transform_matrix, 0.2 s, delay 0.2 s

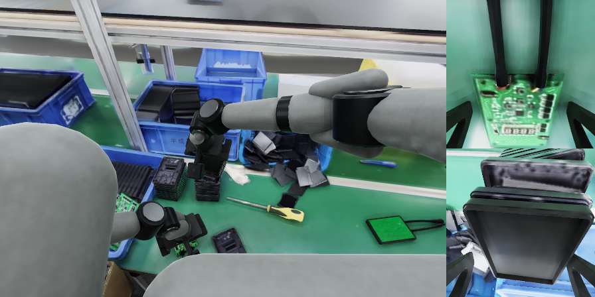R 538 91 175, 29 -24 -93, 30 94 -15, 89. L 334 182 13, 10 6 -99, -48 88 1, 89. Base. Camera 62 60 694, 70 0 -71, 0 -100 0
right matrix: -0.909 0.303 0.287 0.538 0.239 0.942 -0.237 0.091 -0.342 -0.147 -0.928 0.175; gripper: 0.089
left matrix: -0.871 -0.482 0.099 0.334 -0.478 0.876 0.063 0.182 -0.117 0.008 -0.993 0.013; gripper: 0.089
base: 0.000 0.000 0.000

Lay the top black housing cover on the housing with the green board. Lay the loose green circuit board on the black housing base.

right matrix: -0.898 0.301 0.321 0.541 0.271 0.953 -0.137 0.095 -0.347 -0.036 -0.937 0.173; gripper: 0.090
left matrix: -0.872 -0.480 0.101 0.337 -0.476 0.878 0.057 0.182 -0.116 0.002 -0.993 0.012; gripper: 0.090
base: 0.000 0.000 0.001
